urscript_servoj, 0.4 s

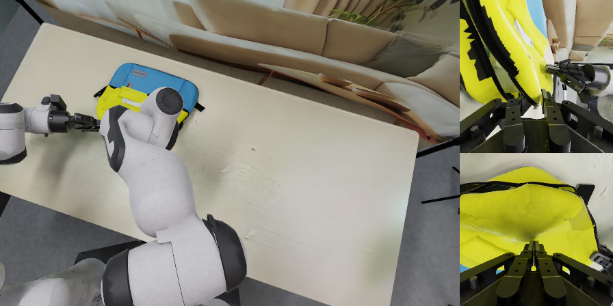R joints 19 35 17 -105 32 155 92, 577 203 97, 7 49 -87, -73 62 29, 1. L joints 29 37 10 -115 -69 91 19, 511 339 95, 31 -91 -28, 9 -27 96, 14. Camera 324 -178 1003, 23 7 -97, 28 -96 0
servoj([0.3233, 0.6186, 0.2902, -1.8351, 0.5605, 2.7055, 1.6084]) # right
rq_move(251) # right
servoj([0.5097, 0.6399, 0.1713, -2.0007, -1.2079, 1.5877, 0.3395]) # left
rq_move(212) # left

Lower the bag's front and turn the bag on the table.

servoj([0.3233, 0.6186, 0.2913, -1.8354, 0.5616, 2.7072, 1.6065]) # right
rq_move(254) # right
servoj([0.5109, 0.6448, 0.1713, -1.9946, -1.2072, 1.5868, 0.3393]) # left
rq_move(255) # left
